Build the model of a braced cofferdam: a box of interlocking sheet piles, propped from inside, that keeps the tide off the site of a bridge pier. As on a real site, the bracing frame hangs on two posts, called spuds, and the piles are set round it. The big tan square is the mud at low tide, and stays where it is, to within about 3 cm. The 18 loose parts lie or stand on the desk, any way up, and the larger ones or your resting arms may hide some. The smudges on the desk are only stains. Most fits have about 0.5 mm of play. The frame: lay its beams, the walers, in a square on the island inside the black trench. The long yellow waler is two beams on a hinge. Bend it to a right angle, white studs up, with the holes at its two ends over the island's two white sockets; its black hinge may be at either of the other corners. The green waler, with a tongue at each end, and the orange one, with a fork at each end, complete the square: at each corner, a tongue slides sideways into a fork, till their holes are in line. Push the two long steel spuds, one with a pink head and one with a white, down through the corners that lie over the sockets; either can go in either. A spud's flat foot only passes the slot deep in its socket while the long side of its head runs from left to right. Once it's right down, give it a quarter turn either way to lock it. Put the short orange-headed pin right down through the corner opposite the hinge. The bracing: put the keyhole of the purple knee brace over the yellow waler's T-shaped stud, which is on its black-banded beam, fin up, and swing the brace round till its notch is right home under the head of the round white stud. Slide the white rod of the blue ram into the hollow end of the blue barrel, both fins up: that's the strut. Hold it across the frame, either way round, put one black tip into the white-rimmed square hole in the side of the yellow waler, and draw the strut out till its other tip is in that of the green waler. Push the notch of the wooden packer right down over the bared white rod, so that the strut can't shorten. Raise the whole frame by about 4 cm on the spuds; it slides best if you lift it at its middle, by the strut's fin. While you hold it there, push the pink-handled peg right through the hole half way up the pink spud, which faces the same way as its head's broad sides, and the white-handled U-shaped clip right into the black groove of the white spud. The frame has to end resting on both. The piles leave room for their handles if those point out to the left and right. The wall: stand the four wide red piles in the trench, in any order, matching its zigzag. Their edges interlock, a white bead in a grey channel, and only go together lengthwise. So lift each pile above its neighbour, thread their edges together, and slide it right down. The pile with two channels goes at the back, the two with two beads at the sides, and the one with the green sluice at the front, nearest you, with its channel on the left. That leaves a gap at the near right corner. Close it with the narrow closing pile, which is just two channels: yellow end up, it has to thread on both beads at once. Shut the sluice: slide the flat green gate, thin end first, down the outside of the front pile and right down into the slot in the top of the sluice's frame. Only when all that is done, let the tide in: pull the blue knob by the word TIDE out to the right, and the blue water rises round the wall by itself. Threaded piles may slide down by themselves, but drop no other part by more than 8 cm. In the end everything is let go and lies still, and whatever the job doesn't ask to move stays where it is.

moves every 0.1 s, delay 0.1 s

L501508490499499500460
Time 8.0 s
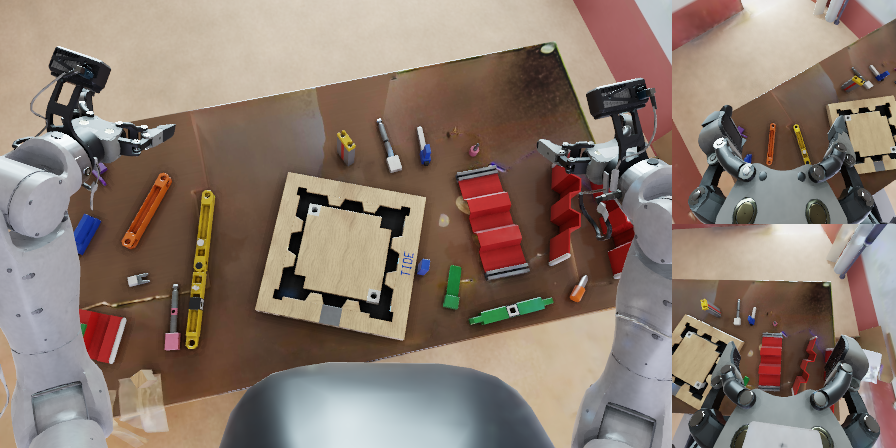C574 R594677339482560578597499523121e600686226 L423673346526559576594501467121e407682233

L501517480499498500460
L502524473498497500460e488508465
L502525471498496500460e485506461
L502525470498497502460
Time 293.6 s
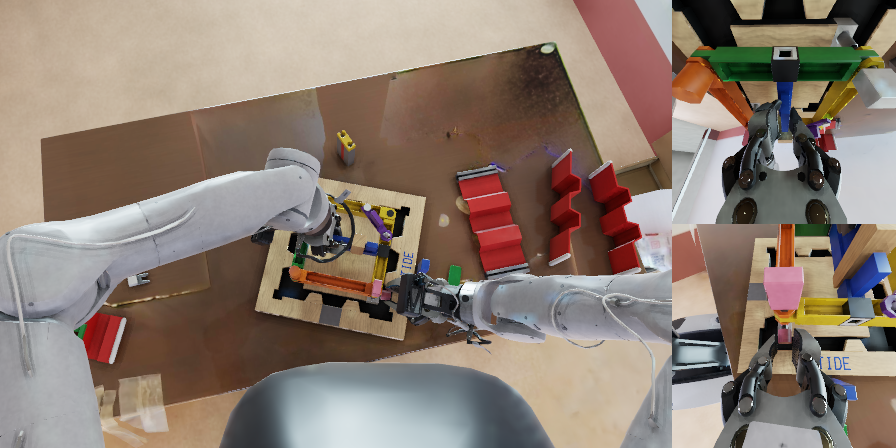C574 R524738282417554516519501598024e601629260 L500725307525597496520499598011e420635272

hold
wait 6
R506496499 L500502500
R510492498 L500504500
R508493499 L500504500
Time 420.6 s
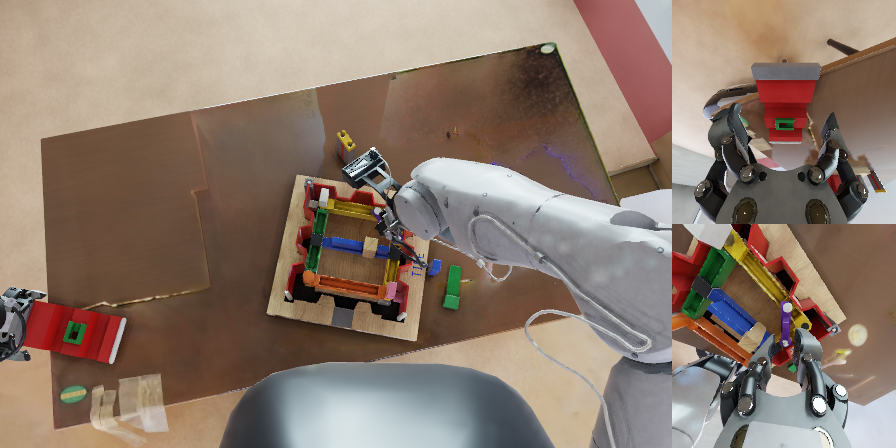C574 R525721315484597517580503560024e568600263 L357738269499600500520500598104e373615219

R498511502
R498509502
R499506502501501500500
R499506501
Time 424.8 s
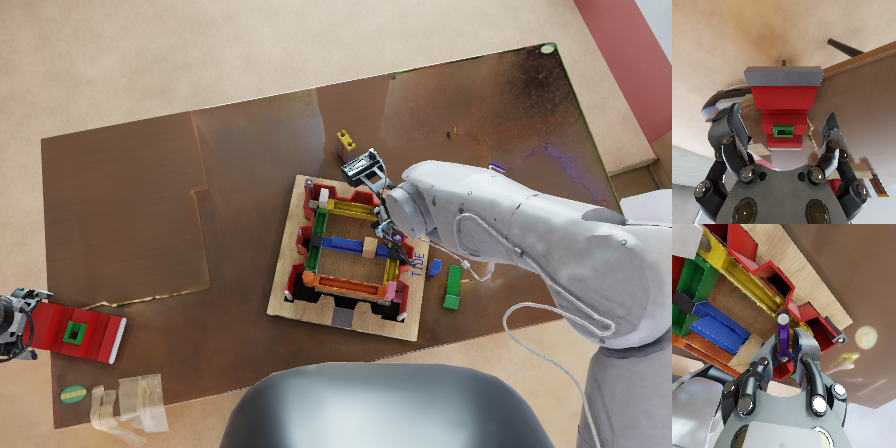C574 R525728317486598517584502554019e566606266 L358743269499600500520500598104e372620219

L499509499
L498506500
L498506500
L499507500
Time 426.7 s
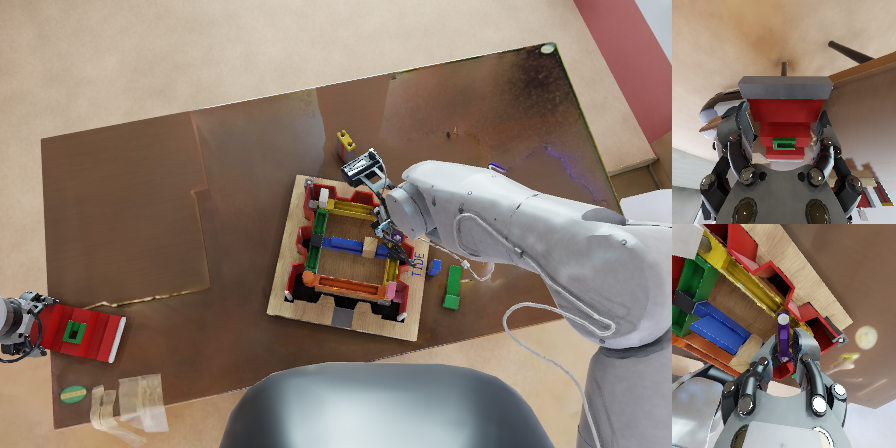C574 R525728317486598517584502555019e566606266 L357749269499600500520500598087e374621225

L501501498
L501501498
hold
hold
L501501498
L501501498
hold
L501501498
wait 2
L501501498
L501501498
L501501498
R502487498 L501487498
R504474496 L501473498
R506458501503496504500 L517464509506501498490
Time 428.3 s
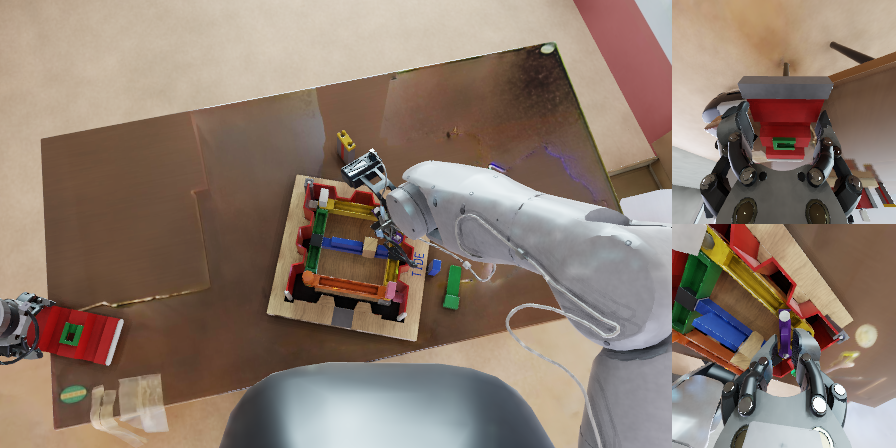C574 R525725316486598517584502555019e567604265 L356745268497600499520502598087e373619222

R507450506506491509500 L534462518511502496490
R510454509507491509500 L539466516511503496490e510453506
R511461509506492507500 L532476510508503498490
R509466508505492507500 L533487507507502498490
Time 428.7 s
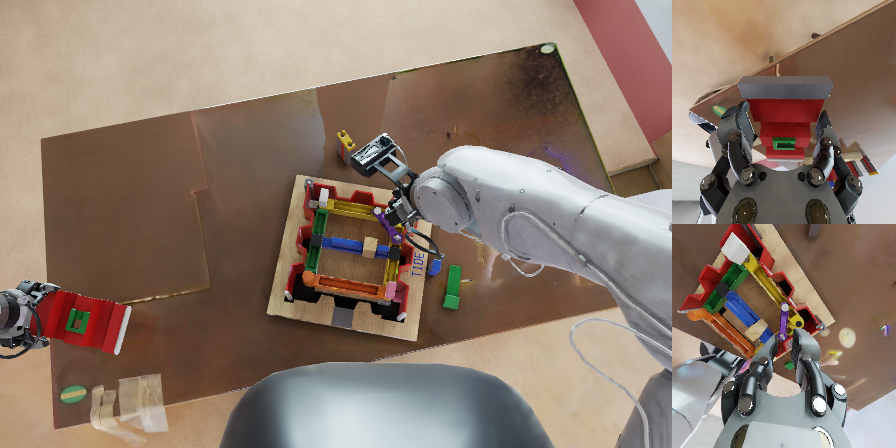C574 R527708317474594520576507565019e575593259 L368733274501599512522488597087e374608218

R506478506504496505500 L522492505505502498490
R507478506504497505500 L523493506505502498490
R506473505504493506500 L529492509507502498490
R509466510505493507500 L538490511508503497490
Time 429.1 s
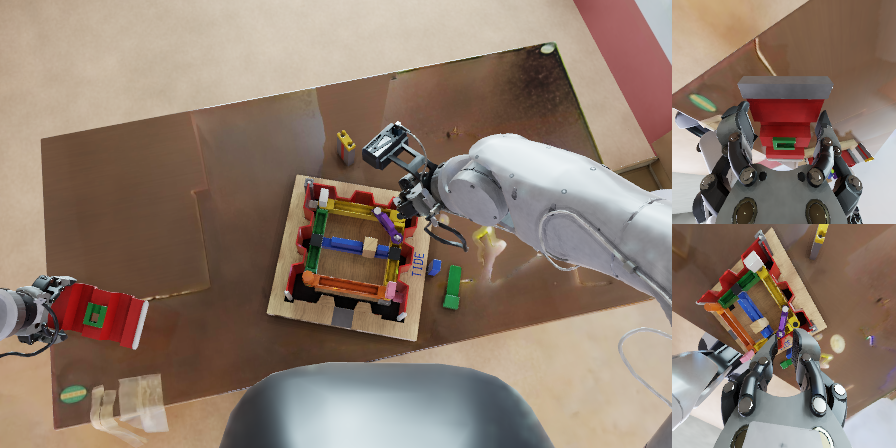C574 R528698319464591522568510572019e582589254 L378729278504598521524479595087e375603217

R507478508504496505500 L524494505504502498490
R507478508504496505500e517499491 L524494506504502498490
R506473506504493506500 L529492510507502498490
R508465511506493508500 L537491512509503496490
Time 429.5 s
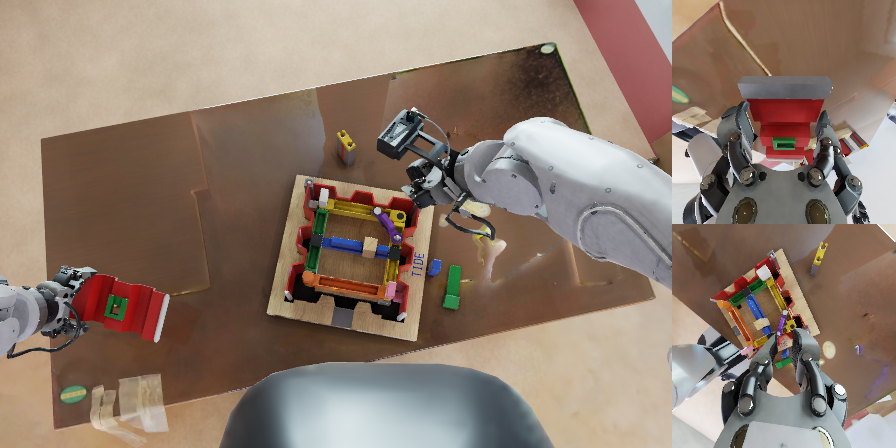C574 R530691320456587522561512578019e588588251 L386727281506596528526472592087e376602217

R506476509504496505500 L524494507505502497490e501497502
R504479509503497504500 L524495505504502498490e501499503
R502476508504494505500 L530493509507502498490
R503471512505494506500 L539491511508503496490
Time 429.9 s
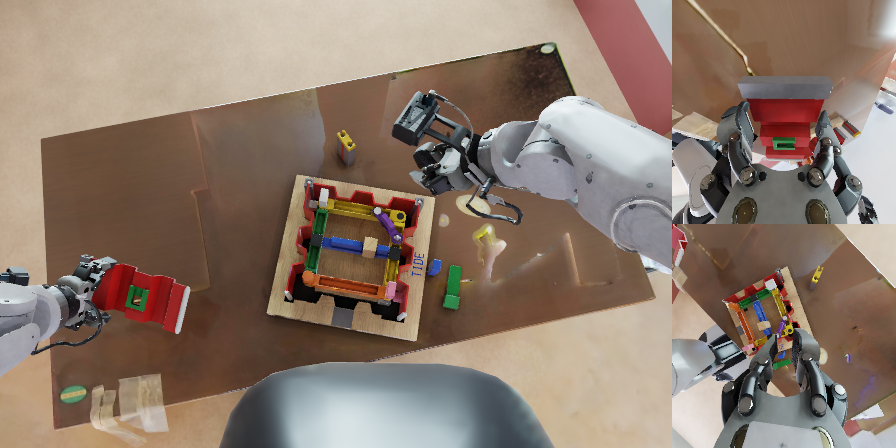C574 R531679323445581521552513585019e593588248 L398723286510592538527461588087e376602217

R503481509503497504500 L526494507505502497490
R499496507 L525494508506502498490
R494507505 L530492511507502498490
R491511505 L540491511508503496490
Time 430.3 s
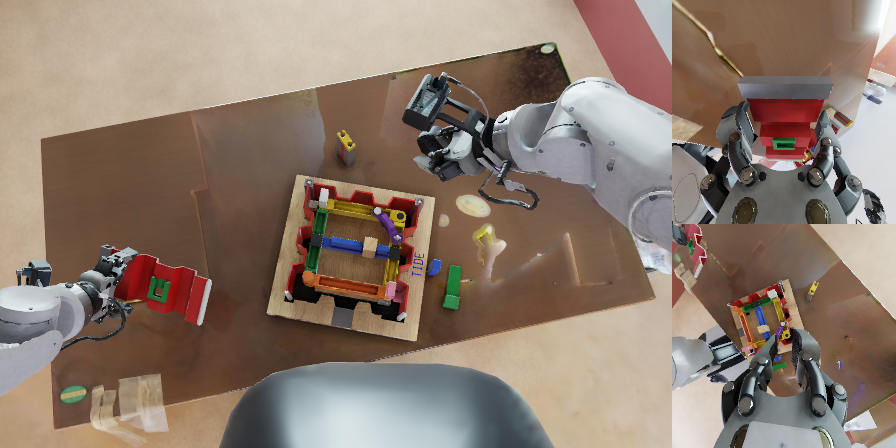C574 R531674326441578522548512587019e595588247 L409721290513588546528452583087e375605216

R494508502 L526494507505503498490
R498503501 L526494506505502497490e497512501
L530492510508502498490e495520499
L539491511509503497490
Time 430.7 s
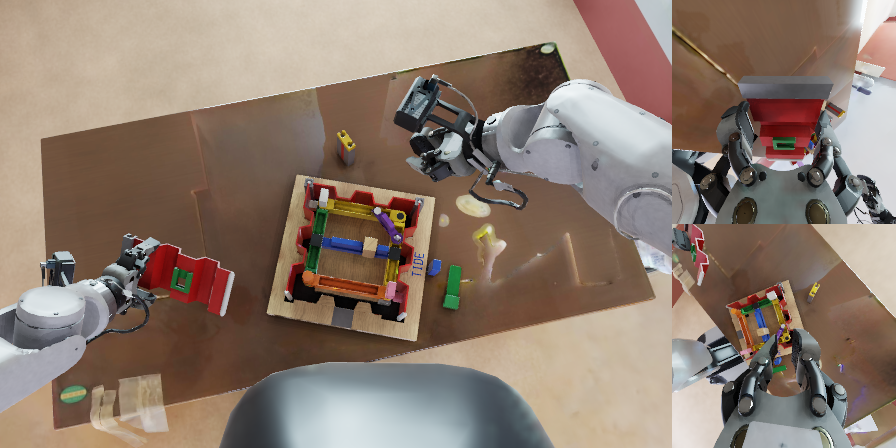C574 R529676327441578522548512587019e594590249 L419718294516583554529444577087e373611215

L526495506505502497490
L526494507505502496490
L530492510507503498490
L538489512509502496490
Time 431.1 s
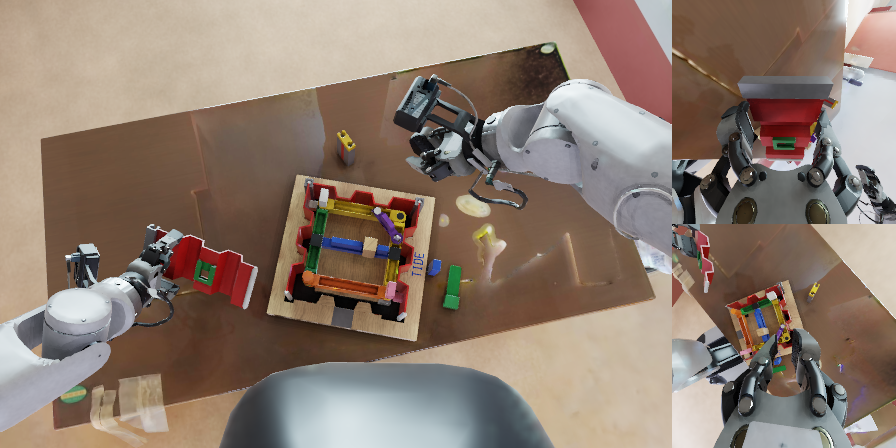C574 R529676327441578522548512587019e594590249 L430716298520578560531437571086e371625211

L527490510506501495490
L527491509506502496490
L531491511508502498490
L539490512508502496490
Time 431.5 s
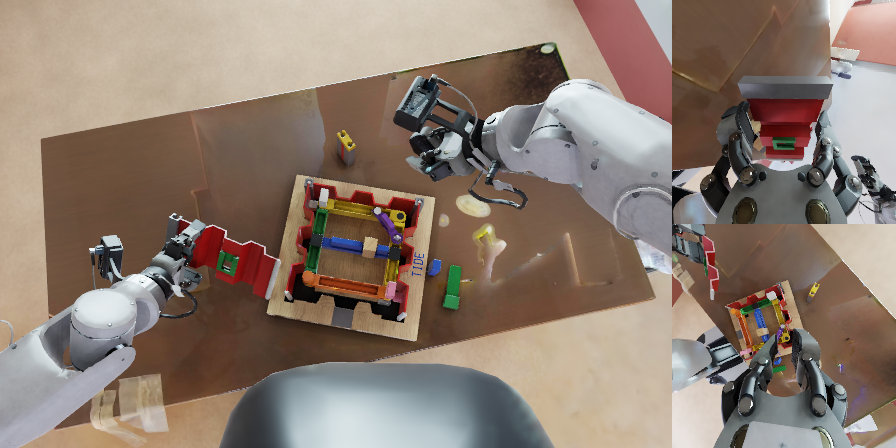C574 R529676327441578522548512587019e593590249 L441713302523571567530429564086e373645205

L527491508505502497490
L525491508506502497490
L530491510508503498490
L538491511508503497490
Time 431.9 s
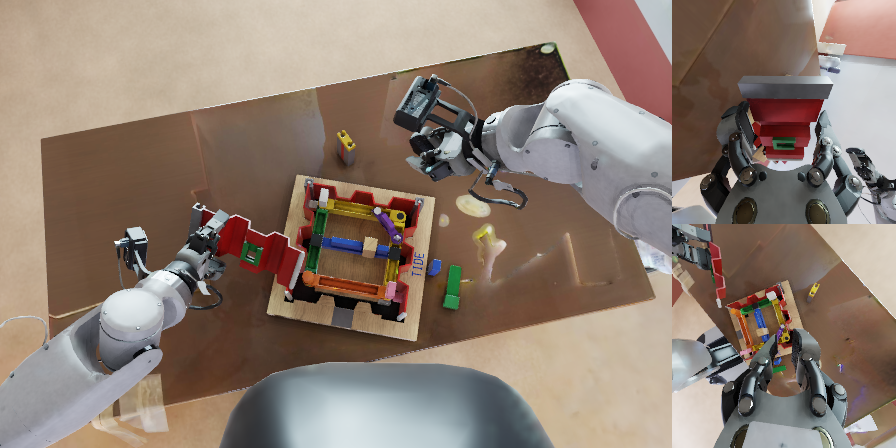C574 R529676327441578522548512587019e593590249 L452710307527563573530423556086e377658206

L525493508505502498490
L525493508506502497490
L529492511508502498490
L537490511508503497490
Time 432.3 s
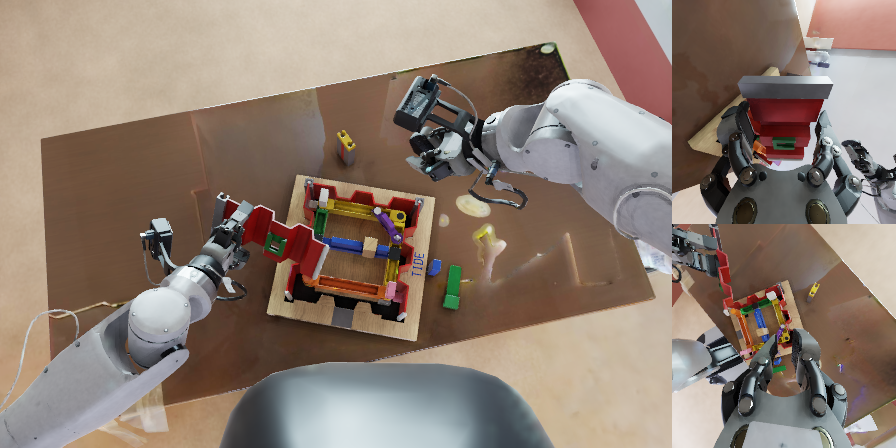C574 R529676327441578522548512587019e593590249 L462707311531555577529417548086e383667209

L525493507505502498490
L524493508505502498490
L530491511508502498490
L537489512509503496490
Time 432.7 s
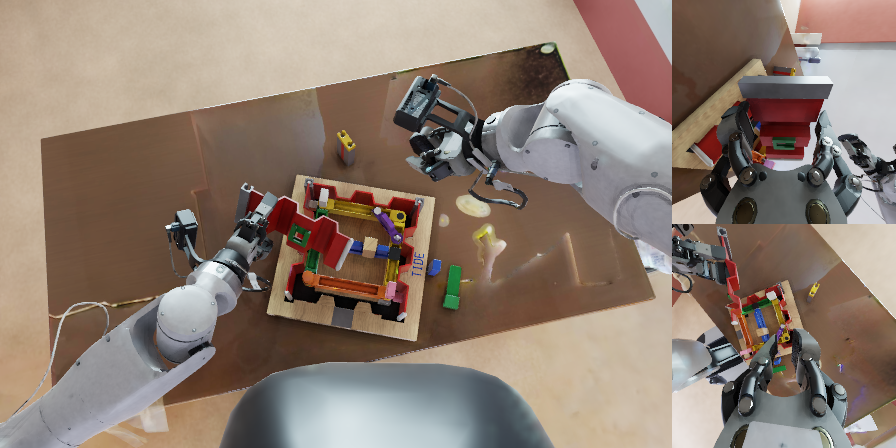C574 R529676327441578522548512587019e593590249 L471705314534549580529413541086e388673212

L525493507505502497490
L524493507505502498490
L530491510508502498490
L537490512509503497490
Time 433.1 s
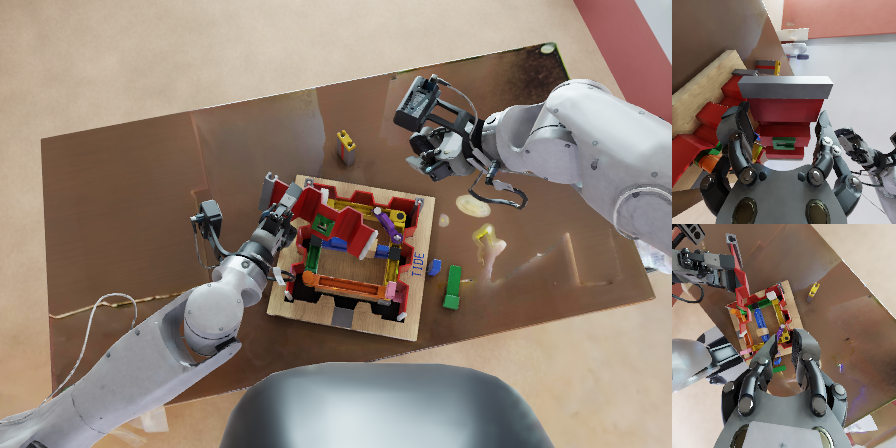C574 R529676327441578522548512587019e593590249 L484701319538538584526408530086e396679217

L525493507505502498490
L525492507505502499490
L531491510508502498490
L537489512509503497490e528513513
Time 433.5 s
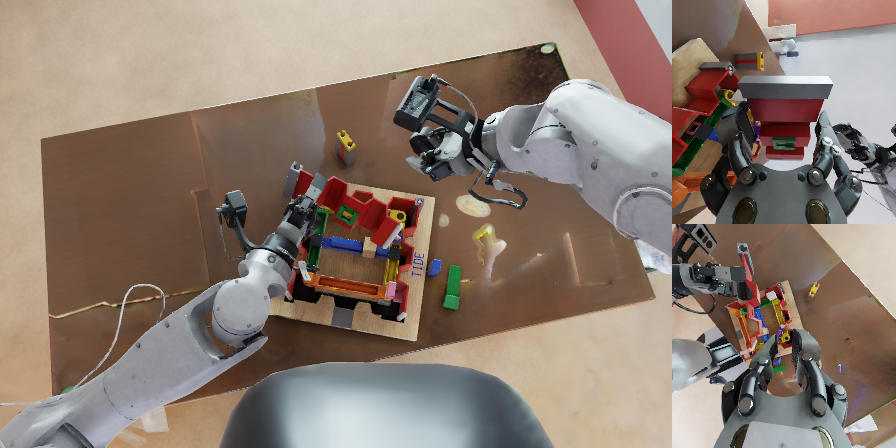C574 R529676327441578522548512587019e593590249 L494698323540529587525405520086e403684222

L524494507505502498490
L521493506504502498490
L523492507505502499490
L524491506506502498490
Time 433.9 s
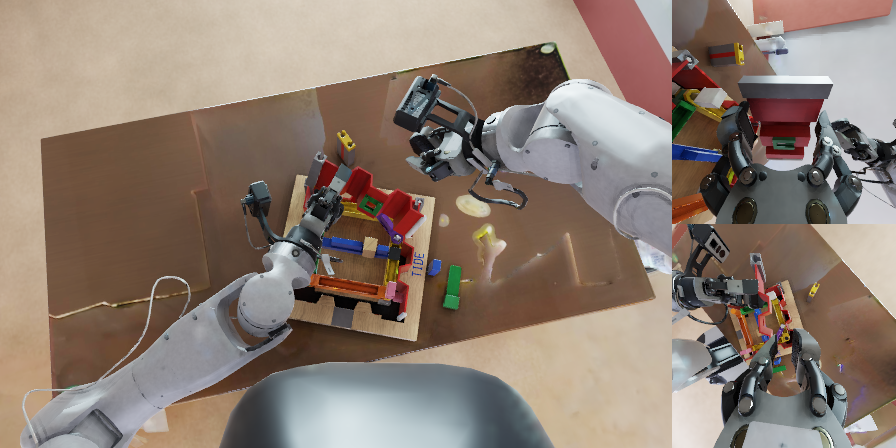C574 R529676327441578522548512587019e593590249 L504696327543521588523403512086e410687226

L520493505505501498490
L516496504503501499490
L511495502
L509495502503501500490
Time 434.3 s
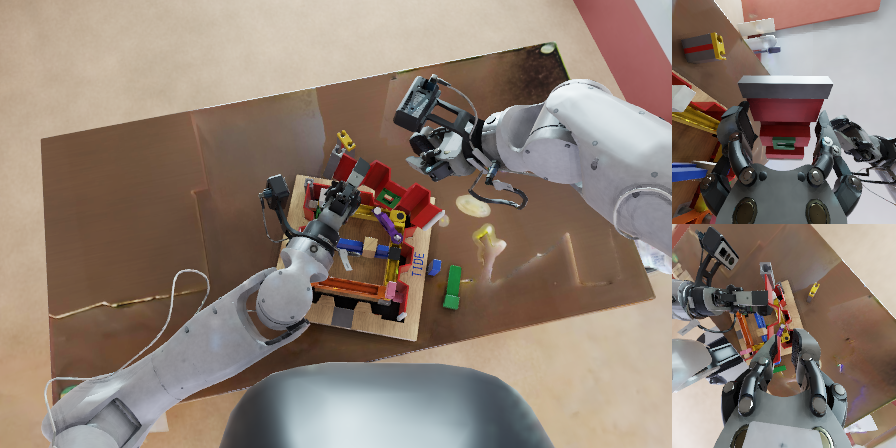C574 R529676327441578522548512587019e593590249 L510694329544516588521402507086e416688229

L509495502503501500490
L510496502
L510495502502501499490
L510495502503501499490
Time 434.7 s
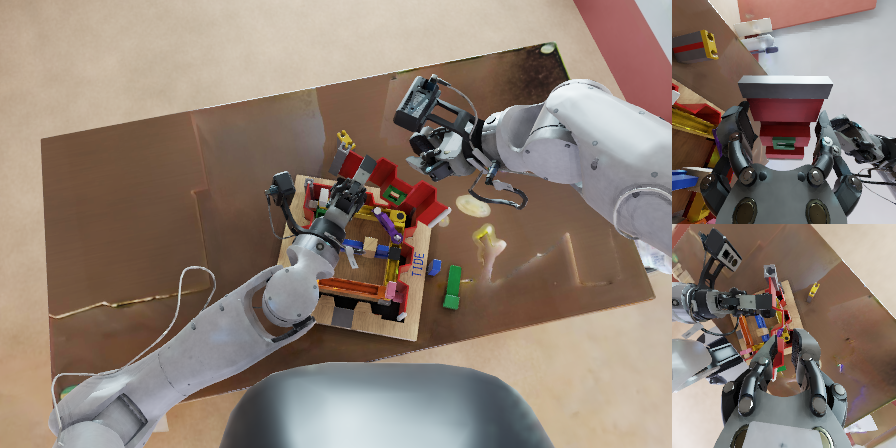C574 R529676327441578522548512587019e593590249 L513693330545514588521402504086e418688231

L509496501
L506497500
L503497500
L502498500
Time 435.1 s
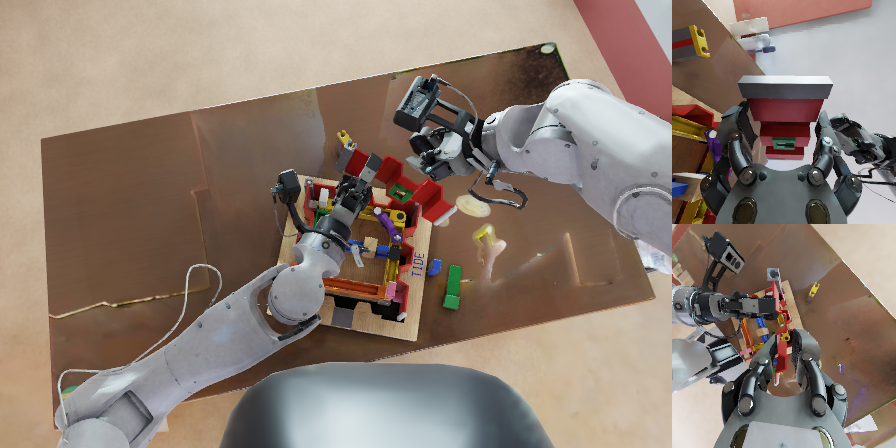C574 R529676327441578522548512587019e593590249 L515693331545512588520402503086e419689231

L502498500
L502499499
L502499499
hold
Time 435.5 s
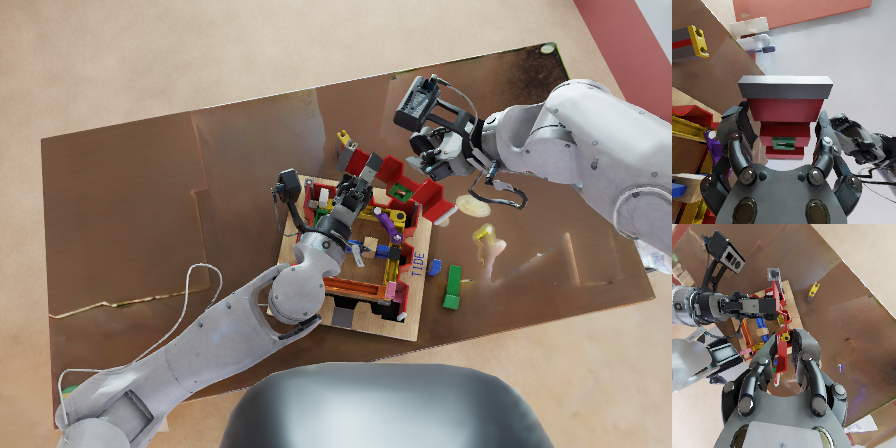C574 R529676327441578522548512587019e593590249 L515692331546512588521402502086e419689232

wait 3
R496507503
R492513505501500500500
R493511503
R493510501
R493509503
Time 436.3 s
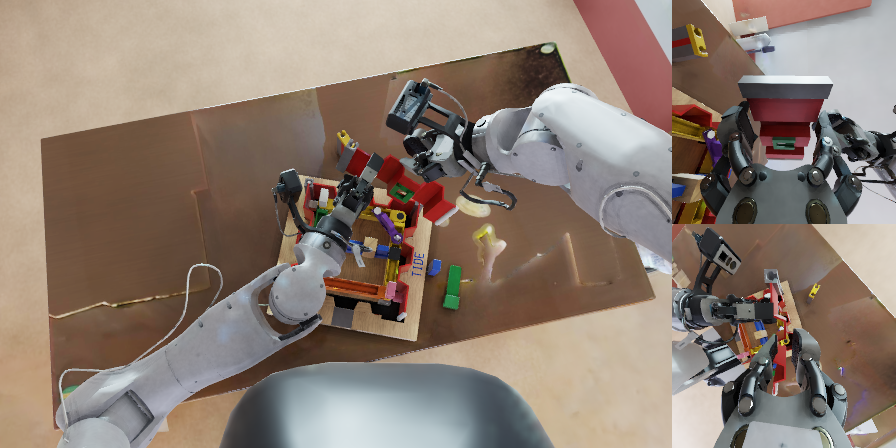C574 R527680328441578522548511587019e592591252 L516692331546511588520402502086e419689232

R492510502
R494507503
R496504502
R497504502
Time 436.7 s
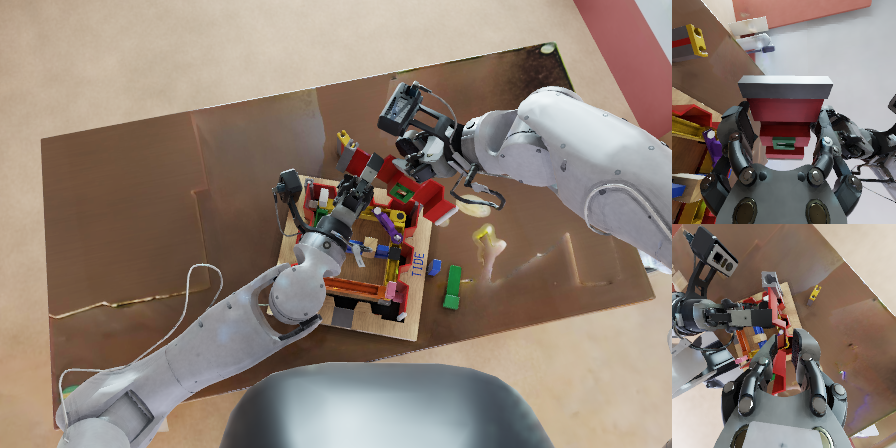C574 R525683329441578522548511587019e590593254 L516692331546511588520402502086e419689232

R496505502
R495506502
R495506501
R497503501
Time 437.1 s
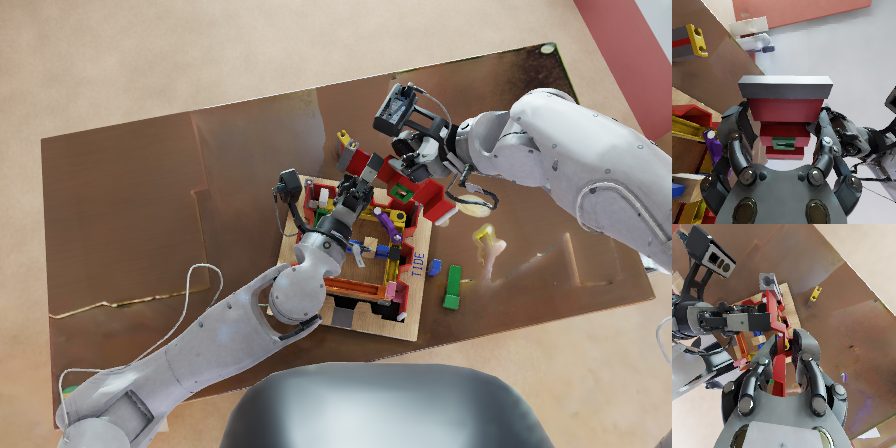C574 R523685330441578522548511587019e589594255 L516692331546511588520402502086e419689232

hold
hold
hold
hold
R499500500500500500480
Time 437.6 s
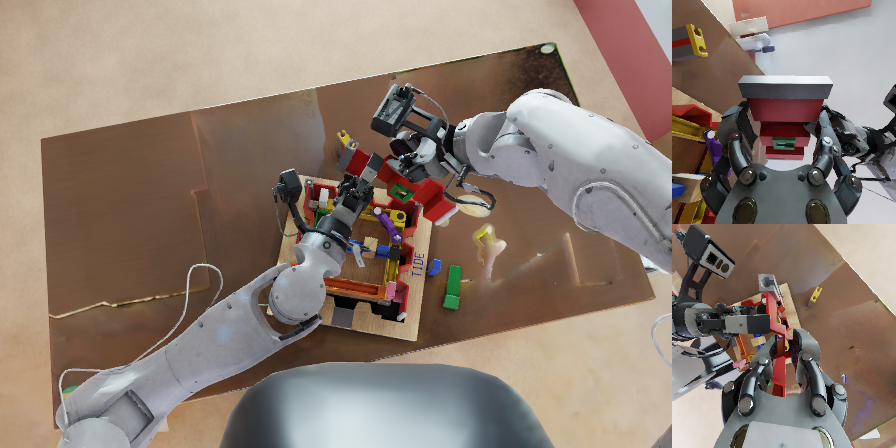C574 R523686330441578522548511587019e589595255 L516692331546511588520402502086e419689232

R499500500500500500480
R500500500500500500490
L500500499500501500460
L500500500500501500460
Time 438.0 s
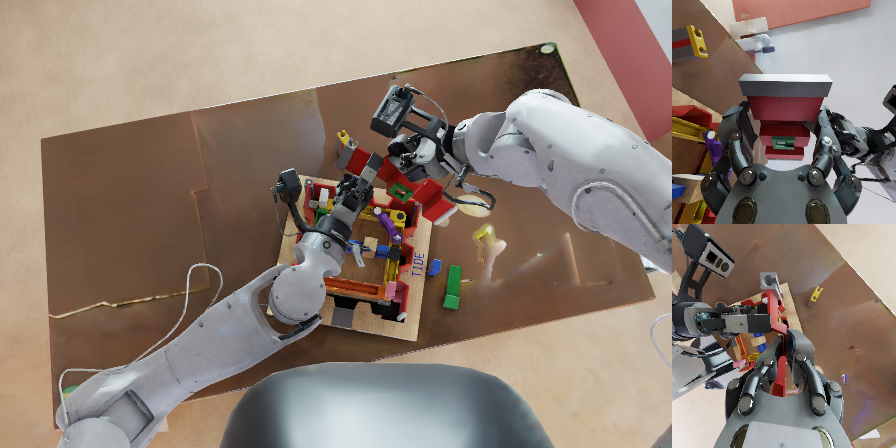C574 R523686330441578522548511587003e589595255 L515692331545511588521402502085e419689232

L500500500500500500460
hold
hold
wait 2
L500500500500500500525
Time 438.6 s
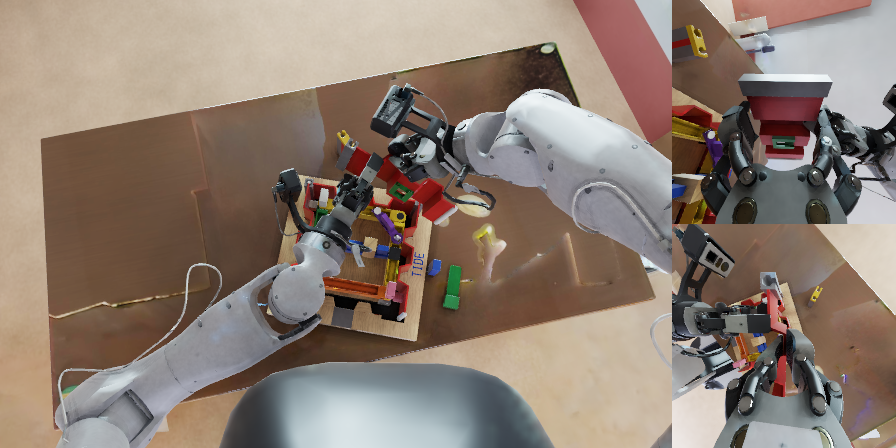C574 R523686330441578522548511587003e589595255 L515692331546511588521402502085e419688232

L500500500500500500525
L500500500500500500521
L499501500500500500505
hold
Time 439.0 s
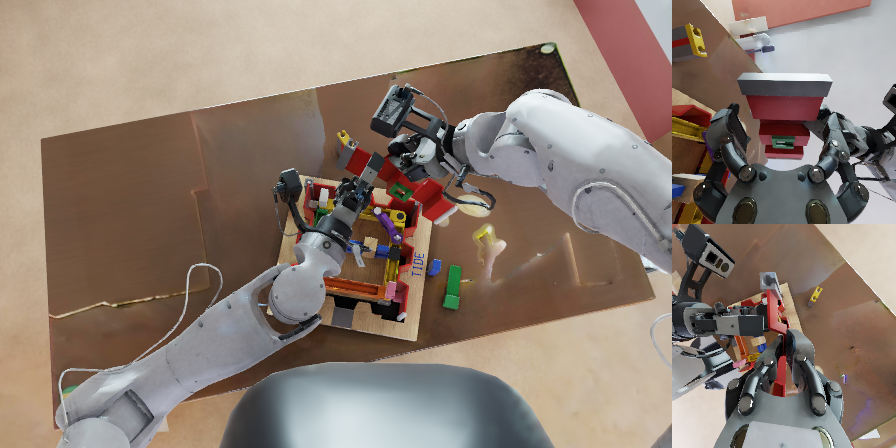C574 R523686330441578522548511587003e589595255 L516692331546511588520402502107e419689232

hold
hold
L493500489
L486498477
L475502479499501503500
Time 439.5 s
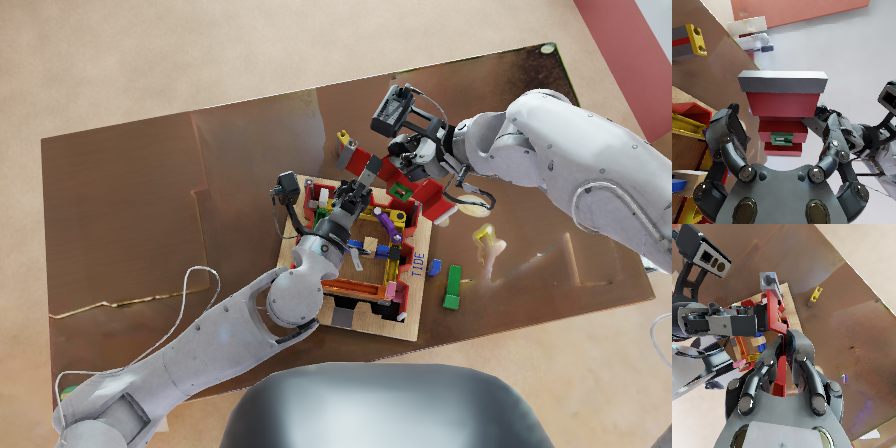C574 R523686330441578522548511587003e589595255 L514691328546511588520402501107e417688230

L468505486499503505500
L467505493499502505500
L467506501498502506500
L466508507498503507500
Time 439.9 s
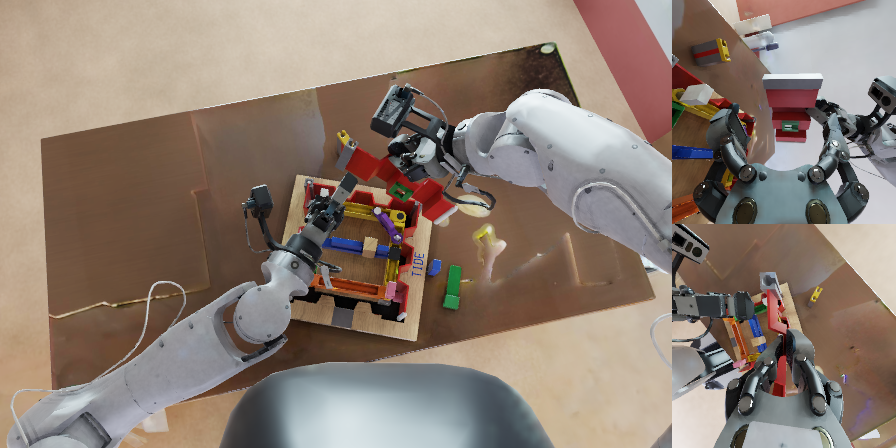C574 R523686330441578522548511587003e589595255 L504692322548514587525403502107e406685225

L462509513499503508500
L476504509499502505500
R495502493501499500497 L476504510499501505500
R490503486501497499497 L471508510499503506500
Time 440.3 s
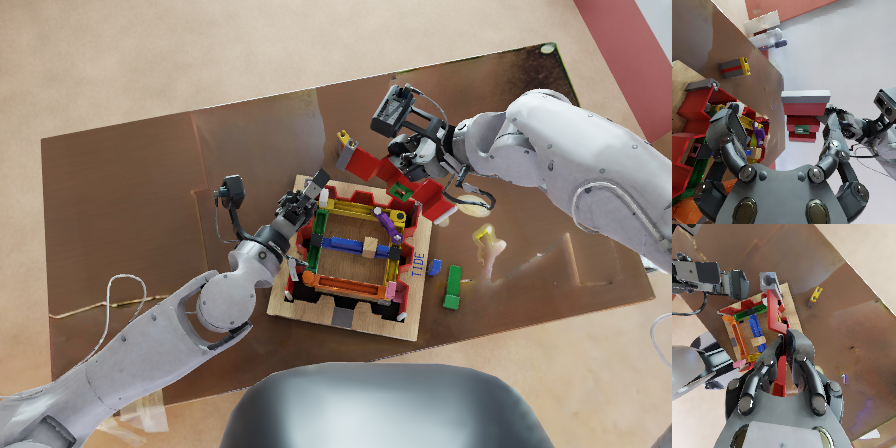C574 R522686330441578522548511587003e588594255 L492696325551521583534406503107e396677224

R488504482500496498497 L462509514499503508500
R493501490 L474506511499501505500
R489502484501497498497 L475504510499501505500
R484503477501496497497 L471507510498503506500
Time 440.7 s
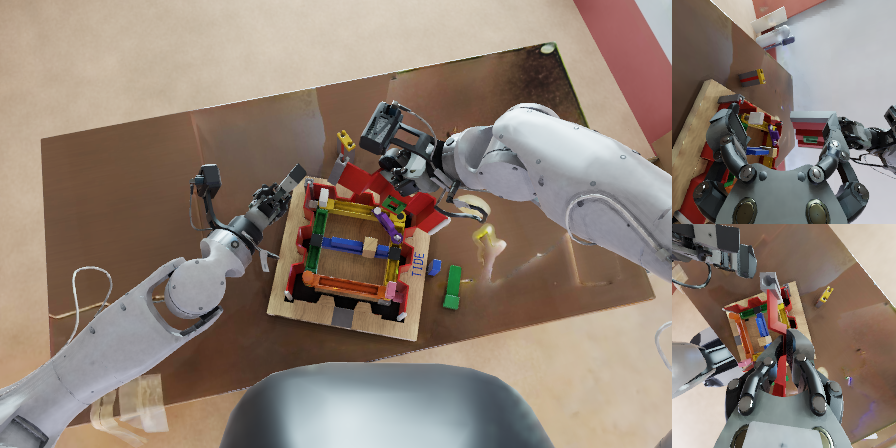C574 R519687324442579521545510589003e588593254 L482699328553527581541409503107e389671224

R479504469500494497497 L461508515499502508500e486484497
R487502481501496498497 L475504511500501505500e493492497
R487502481501495497497 L475505510500501505500
R484503476501495497497 L470508510498503507500
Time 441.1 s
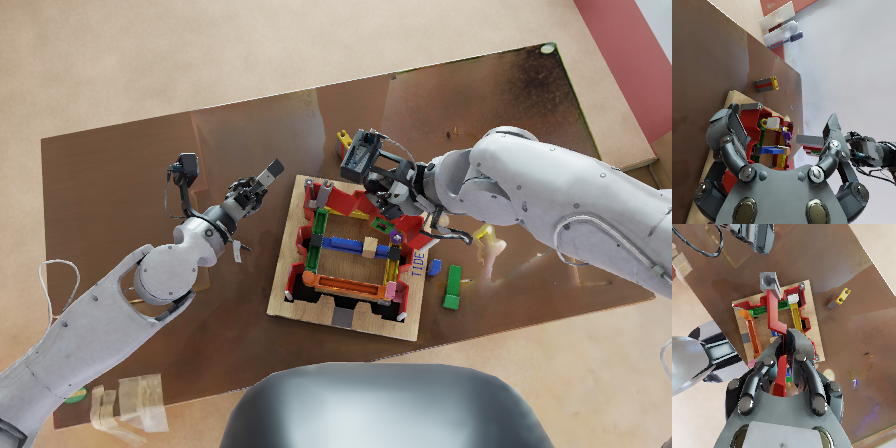C574 R514688315443580518540508591003e587590253 L472701331553532578548412503107e386667223

R478503468500493497497 L460509515499502509500
R487502480500496498497 L474503511500501505500
R487502481501496497497 L475505510499501505500
R484503476501495496497 L471507511499503506500
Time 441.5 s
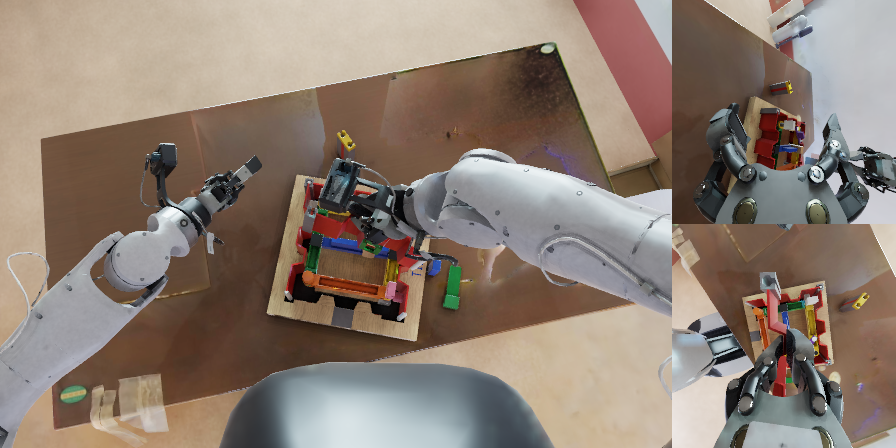C574 R507690306445582515534506594003e583587252 L461704334554539575556417503107e382661223

R478504468501493496497 L461508515499502508500
R487503481501496498497e496498499 L474505510499501505500
R488506480500496498497e496500501 L477505509499501505500
R485509476500495497497 L473507509499503506500
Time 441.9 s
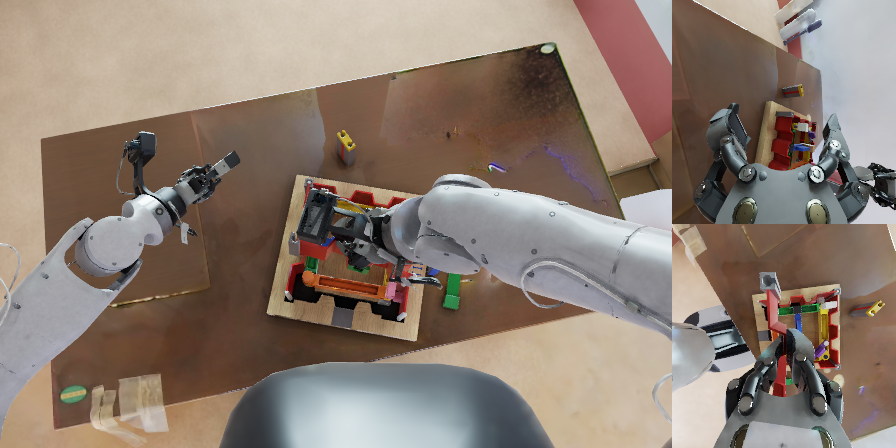C574 R502691297447584513529503596003e580585251 L450706337553544573562421502107e381658224

R481513468500493496497 L466508512499502507500
R488509480500496498497 L478504508499501504500
R493514488500497498497 L487502505500500502500
R495519492500497498497 L489502504500501502500
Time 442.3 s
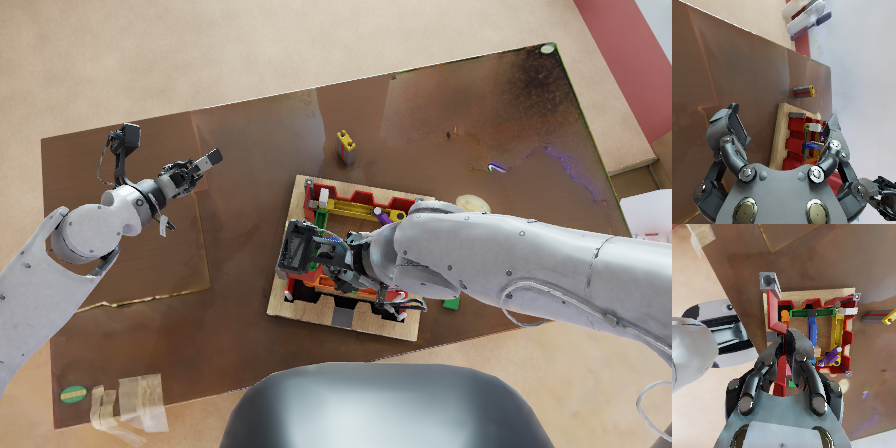C574 R496694288449586510523502597003e576585252 L441709340553549569567426501107e380656225

R495521490500496498497 L488503504
R497517493500497498497 L489502504500500502500
R498514495 L492502503
R498509497 L494501502
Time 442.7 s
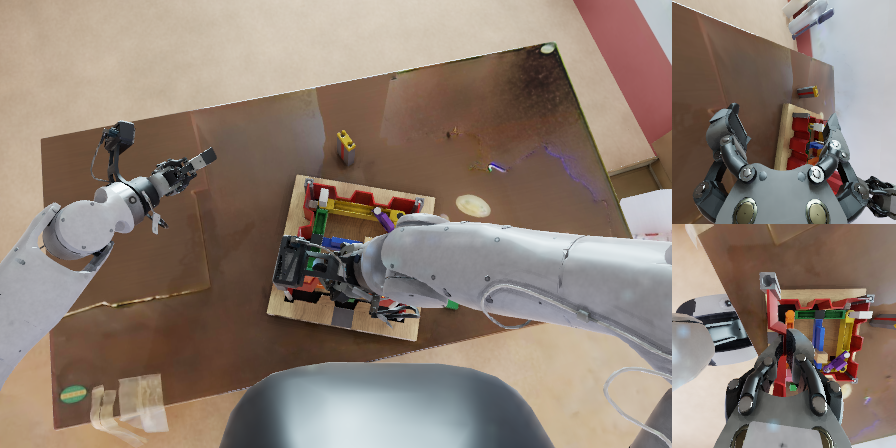C574 R495701285451587509519501598003e573587255 L438710341553550569569428500107e380656226

R499508499 L496500502
R500508500 L498500501
R501510500 L498500501
R501509501
